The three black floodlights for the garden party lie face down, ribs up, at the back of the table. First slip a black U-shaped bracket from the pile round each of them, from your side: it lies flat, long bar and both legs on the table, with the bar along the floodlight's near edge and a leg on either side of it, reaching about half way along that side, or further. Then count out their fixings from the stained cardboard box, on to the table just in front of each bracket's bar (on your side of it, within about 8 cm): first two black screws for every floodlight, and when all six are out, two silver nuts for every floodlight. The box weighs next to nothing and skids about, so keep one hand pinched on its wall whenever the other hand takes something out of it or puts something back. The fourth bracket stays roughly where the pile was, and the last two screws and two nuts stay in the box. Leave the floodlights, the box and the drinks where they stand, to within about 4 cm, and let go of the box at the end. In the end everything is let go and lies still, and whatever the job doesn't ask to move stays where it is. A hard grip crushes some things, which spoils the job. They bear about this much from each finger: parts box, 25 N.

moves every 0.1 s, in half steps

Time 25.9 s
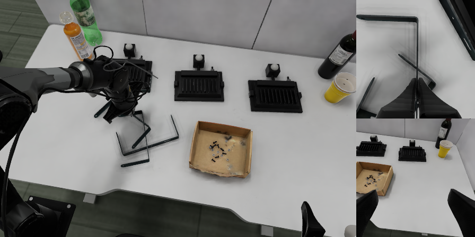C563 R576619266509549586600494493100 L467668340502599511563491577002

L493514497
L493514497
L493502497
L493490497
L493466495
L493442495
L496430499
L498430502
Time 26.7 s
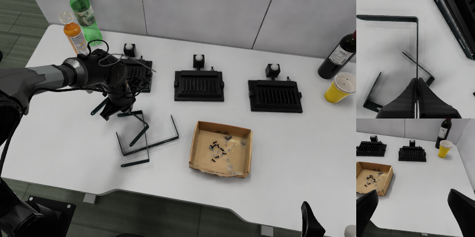C563 R576619266509549586600494493100 L466661340501599511563491577002

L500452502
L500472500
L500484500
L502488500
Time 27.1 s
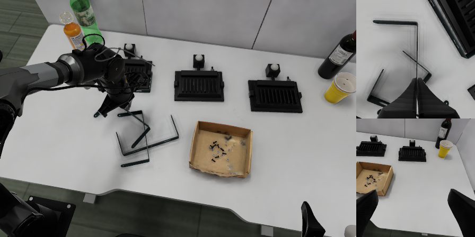C563 R576619266509549586600494493100 L466658340500599511563491578000

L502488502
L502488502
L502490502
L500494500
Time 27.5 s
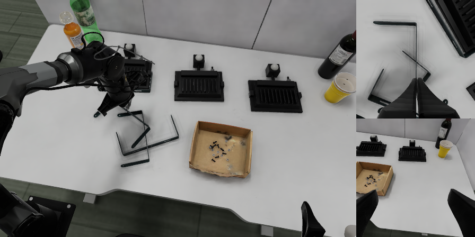C563 R576619266509549586600494493100 L466656340500599511563491577000

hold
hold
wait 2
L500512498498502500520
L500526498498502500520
